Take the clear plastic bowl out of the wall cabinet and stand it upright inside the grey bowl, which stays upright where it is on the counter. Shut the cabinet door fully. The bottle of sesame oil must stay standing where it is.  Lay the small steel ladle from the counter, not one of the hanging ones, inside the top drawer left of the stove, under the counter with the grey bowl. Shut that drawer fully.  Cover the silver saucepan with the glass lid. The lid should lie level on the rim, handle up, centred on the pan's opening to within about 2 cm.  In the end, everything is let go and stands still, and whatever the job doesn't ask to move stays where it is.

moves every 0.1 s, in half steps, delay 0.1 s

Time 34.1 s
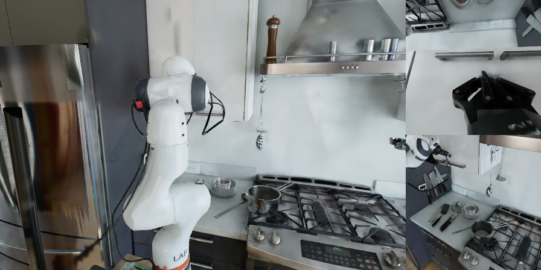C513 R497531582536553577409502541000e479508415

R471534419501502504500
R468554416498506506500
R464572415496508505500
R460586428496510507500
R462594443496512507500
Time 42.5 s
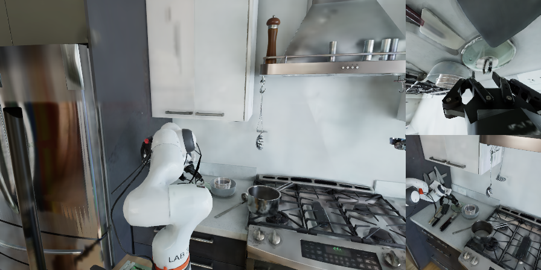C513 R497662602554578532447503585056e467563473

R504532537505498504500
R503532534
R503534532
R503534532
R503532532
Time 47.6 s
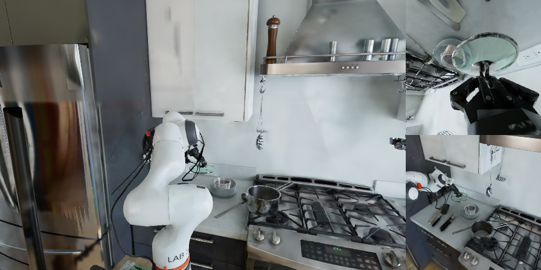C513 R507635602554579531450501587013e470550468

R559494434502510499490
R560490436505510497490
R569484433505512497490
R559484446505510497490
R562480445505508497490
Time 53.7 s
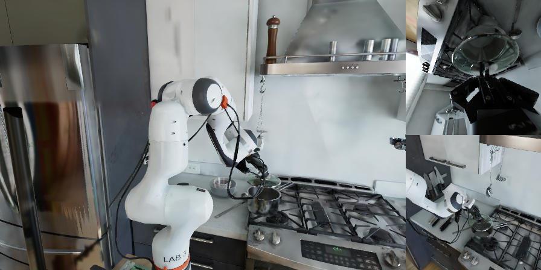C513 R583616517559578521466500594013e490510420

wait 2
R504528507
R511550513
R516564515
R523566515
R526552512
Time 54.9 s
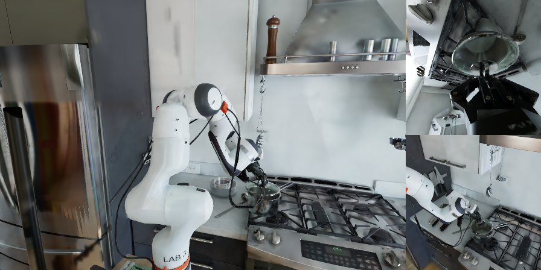C513 R584630521559578521465501594013e491516432

R511518497
R511518497
R511516497
R511510497
R509504496
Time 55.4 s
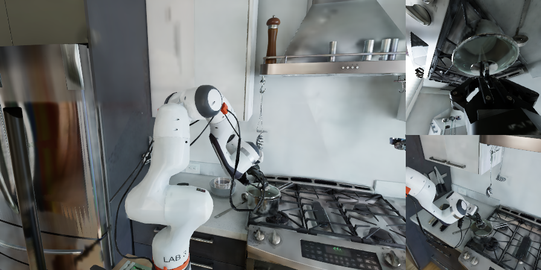C513 R585633521559578521465501594013e491517435

R509500496
R508500494
R508500494502504499533
R508500494502504499533
R506500495500504500531
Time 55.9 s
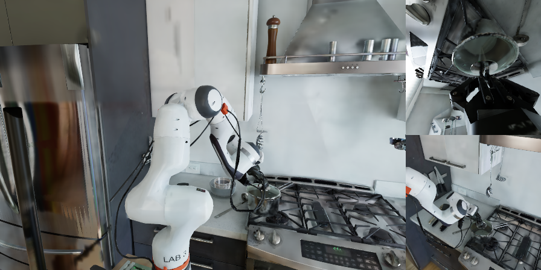C513 R586632521559577522466500594028e492518435

R501504496500502500522
R497506497499502502513
R495508496
R495506496
R497504497
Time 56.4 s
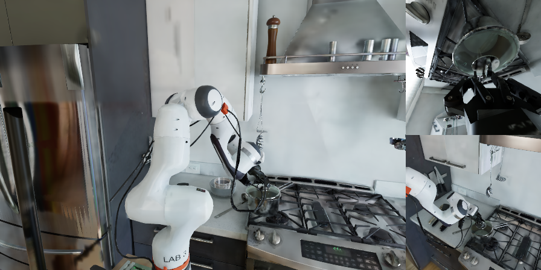C513 R586633520560577521467500594046e492518436

R496502499
R496502499
R496502499
R496502499
R497502497
R497502497
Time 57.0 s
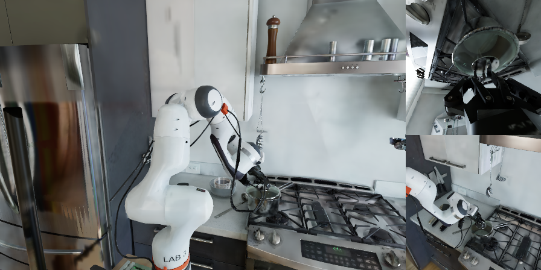C513 R586633521559578521467499595046e492518436

R497502497
hold
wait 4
R493462496
R486428492
R462406479499500498495
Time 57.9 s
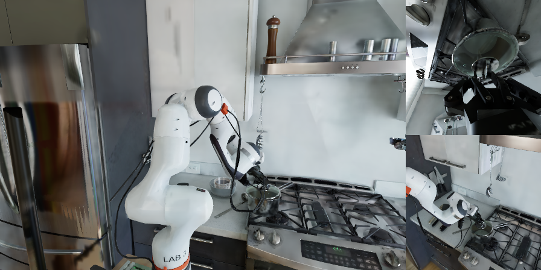C513 R586631521559578521467500594046e491516433

R440398464500500500495
R431418457500500500489
R438442455500498500493
R452462459500498500495
R466474465
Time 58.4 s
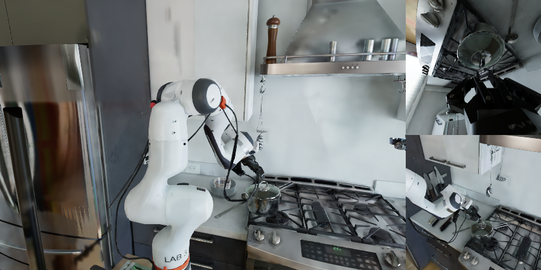C513 R576618517559578521467500594033e489510419

R474480474
R479480479
R482480482
R484480483
R486480483
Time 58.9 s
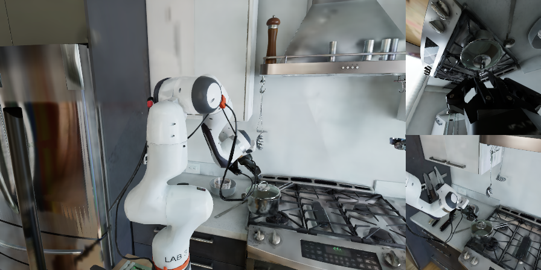C513 R572617514558579521466500594033e488508413

R489482487
R495484490
R498484493501504496500
R502486494502504494500
R502488494502504494500
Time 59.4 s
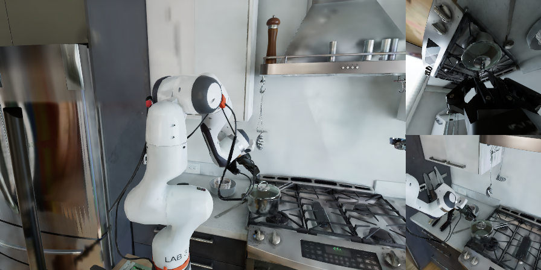C513 R571616513558579521466501594033e488508410

R504488495504504495500
R503488497
R501492496
R501496498
hold
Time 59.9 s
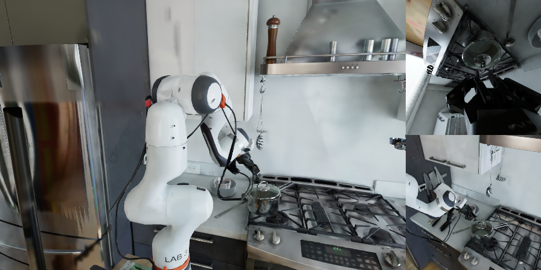C513 R571614512560577521467500594033e488507409

hold
hold
hold
R478514512492492498500e497502512
R414552538473474492500e484506539
R323604565445446480500e465514579
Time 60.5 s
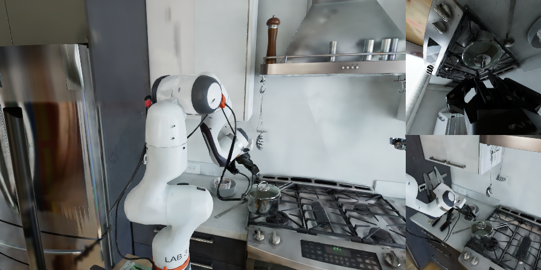C513 R568616513560577521464503593033e486508412

R228658577417416463500e434528620
R285636559432432470500e446526609
R240658541419414456500e413540627
R333608524442436464500e433534593
R270628502430412448500e400548600
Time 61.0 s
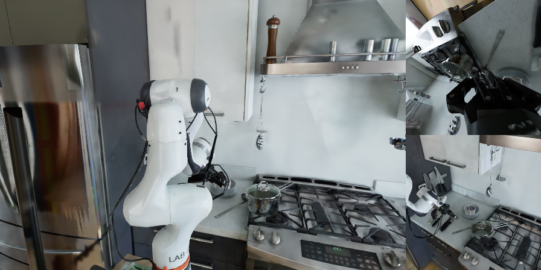C513 R520639523568571518434548558033e475511425

R218642473420388431500e364564596
R275614470437410444500e388556576
R244624441440400435500e360570566
R247618416444392428500e349580548
R319590433456418444500e386564534
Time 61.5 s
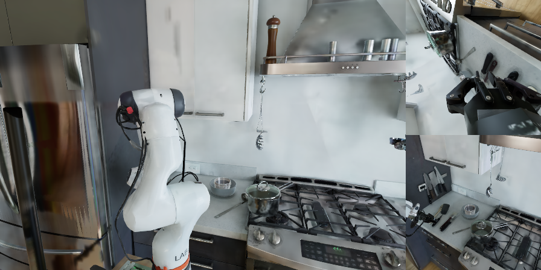C513 R472658516574553542446583491033e455520435

R319588412462420443500e382568520
R348576414469426447500e397564510
R381562428475440457500e419554506
R431548451481464472500e446540507
R478534475487484482500
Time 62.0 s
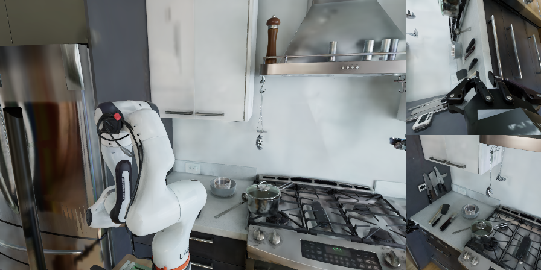C513 R440668500562539568483591463033e437528436

R506524495489496488500
R512522503490500493500
R510522501489502495500
R511524499489502495500
R509524498490502497500
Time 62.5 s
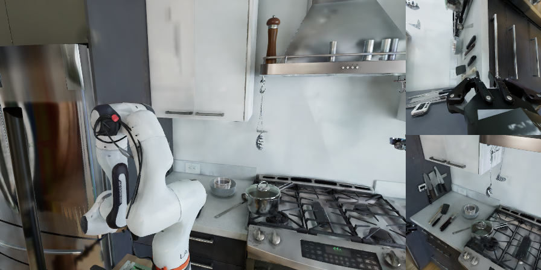C513 R440668500562538569488591461033e434530436

R505522497492502500500
R501518498494502500500
R497512497
R497506497
R497502495
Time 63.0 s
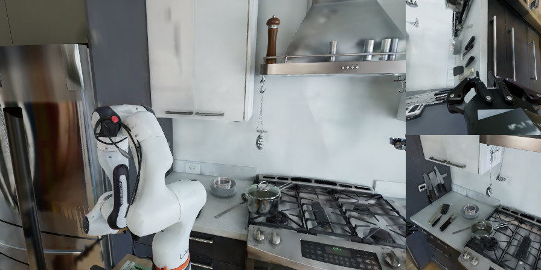C513 R441671500563539567489590458033e434531438

R499498496
R501496496
R501496496
R503496497
R501496496
R501496498
R501496498
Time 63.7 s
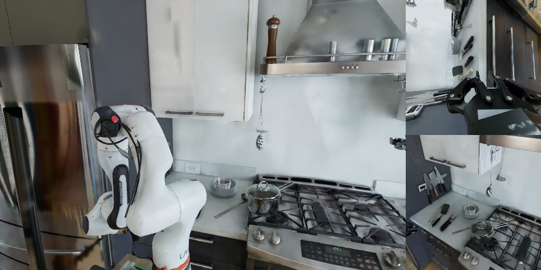C513 R441672500563540567488590458033e434532438

R500496500
R500496500
R503520505
R507546510
R510570515
R514590523
R513602527
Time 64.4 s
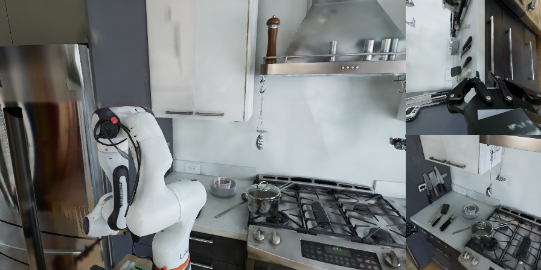C513 R442676500564541565488589456033e432535440

R512608531
R511608532505496504500
R511602532505496504500
R508580529505496504500
R511562534505496504500
